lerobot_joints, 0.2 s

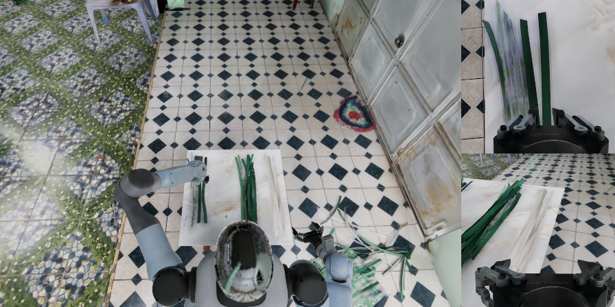R joints -113 76 71 135 19 -33 -38, 293 -333 126, 77 21 -60, 25 -97 -2, 103. L joints 136 62 -73 -84 -152 24 -33, 576 168 40, 26 -2 -97, -10 -99 -1, 24. Camera -99 38 1385, 54 -2 -84, -3 -100 1
{"right_j1.pos": -112.9, "right_j2.pos": 76.5, "right_j3.pos": 71.0, "right_j4.pos": 134.7, "right_j5.pos": 19.4, "right_j6.pos": -32.9, "right_j7.pos": -37.6, "right_grip.pos": 100, "left_j1.pos": 136.1, "left_j2.pos": 62.4, "left_j3.pos": -72.7, "left_j4.pos": -84.0, "left_j5.pos": -151.7, "left_j6.pos": 24.3, "left_j7.pos": -33.5, "left_grip.pos": 23}

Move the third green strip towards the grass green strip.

{"right_j1.pos": -112.9, "right_j2.pos": 76.5, "right_j3.pos": 71.0, "right_j4.pos": 134.7, "right_j5.pos": 19.4, "right_j6.pos": -32.9, "right_j7.pos": -37.6, "right_grip.pos": 100, "left_j1.pos": 138.2, "left_j2.pos": 63.0, "left_j3.pos": -74.7, "left_j4.pos": -81.9, "left_j5.pos": -151.6, "left_j6.pos": 24.7, "left_j7.pos": -34.5, "left_grip.pos": 22}
